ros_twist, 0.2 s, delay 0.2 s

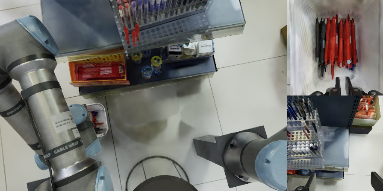R 381 -359 948, 47 0 -88, 3 -100 2, 88. L 263 243 186, 0 10 -100, 100 -4 0, 12. Camera 157 -3 1292, 14 -4 -99, -23 -97 0

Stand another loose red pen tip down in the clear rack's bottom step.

right_twist: {linear: {x: 0.000, y: 0.000, z: 0.000}, angular: {x: 0.00, y: 0.00, z: 0.00}}
right_gripper: {position: 0.088}
left_twist: {linear: {x: -0.002, y: -0.005, z: -0.011}, angular: {x: -0.03, y: 0.02, z: -0.01}}
left_gripper: {position: 0.012}
